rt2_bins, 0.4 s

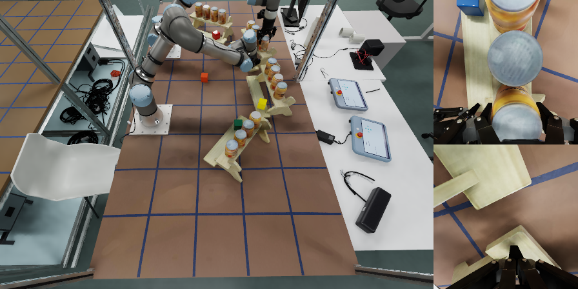R 689 76 60, 22 31 -93, -93 35 -10, 0. L 763 168 189, -1 0 -100, 94 34 -1, 65. Camera 428 -1130 1005, -1 49 -87, 100 0 -1

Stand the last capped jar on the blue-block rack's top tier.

0 128 128 128 128 128 128 254 128 128 161 128 127 128 0
